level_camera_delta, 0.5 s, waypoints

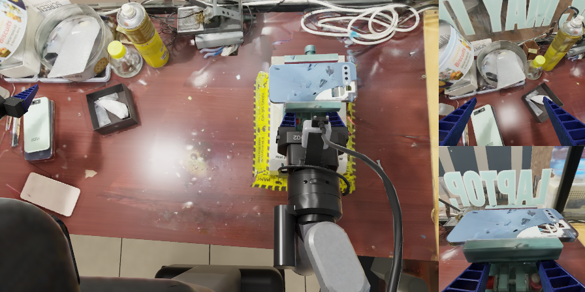R 93 679 246, 4 18 98, 100 0 -4, 60. L -517 645 304, 22 61 76, 96 -2 -27, 103. Camera 883, -12 97 23, 99 13 0

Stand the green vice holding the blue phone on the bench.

R408398544502499500459
